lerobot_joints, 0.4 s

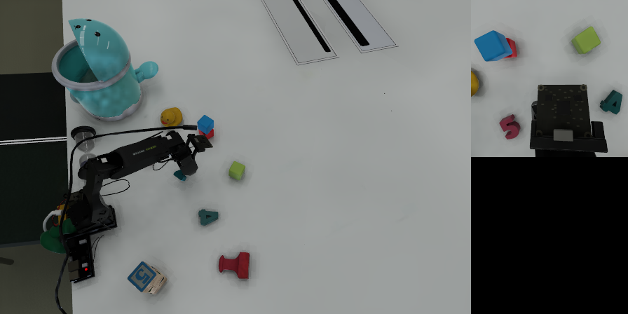R joints -14 26 -14 71 -3, 166 47 41, 11 3 -99, 19 -98 -1, 25. Camera 148 -200 523, 21 43 -88, 94 -34 6
{"j1.pos": -13.6, "j2.pos": 25.8, "j3.pos": -14.0, "j4.pos": 71.5, "j5.pos": -2.6, "grip.pos": 32}

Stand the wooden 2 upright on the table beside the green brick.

{"j1.pos": -10.3, "j2.pos": 15.7, "j3.pos": 4.0, "j4.pos": 48.0, "j5.pos": -6.3, "grip.pos": 0}
